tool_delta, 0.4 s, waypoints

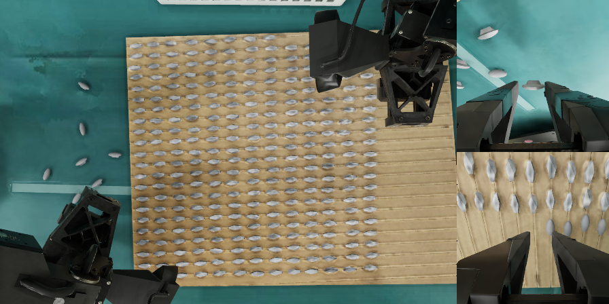R 192 640 134, 3 100 -1, -1 1 100, 12. L -229 642 -75, -34 92 18, -47 0 -88, 17. Camera 686, -3 100 5, 100 3 0

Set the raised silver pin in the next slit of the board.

R564464473531506519504 L549453466525495554496
